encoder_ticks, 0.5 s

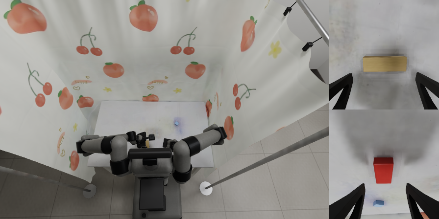R joints -59 49 -118 -121 -75 27 -55, 247 -118 50, 37 -8 -93, 21 98 0, 58. L joints -34 58 -79 -128 11 50 -19, 251 78 46, 4 -30 -95, -99 -12 0, 89. Camera -199 -46 1370, 50 -2 -87, -2 -100 1
1373,2607,709,676,1200,2355,1417,58,1663,2709,1144,592,2168,2613,1833,89

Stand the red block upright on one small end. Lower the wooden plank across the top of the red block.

1403,2594,733,728,1206,2337,1438,58,1680,2674,1144,633,2159,2608,1838,89
